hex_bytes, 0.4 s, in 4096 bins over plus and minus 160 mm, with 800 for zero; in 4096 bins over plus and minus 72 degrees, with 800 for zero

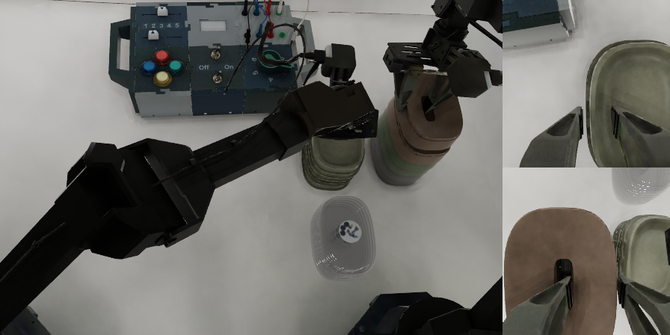R 317 594 379, -6 93 -35, -100 -8 -4, 38. L 174 670 366, 0 95 33, 100 2 -5, 24. Camera 767, 8 92 40, 100 -8 0

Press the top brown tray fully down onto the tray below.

7F37FE7FB800800800963800800800800800800A41
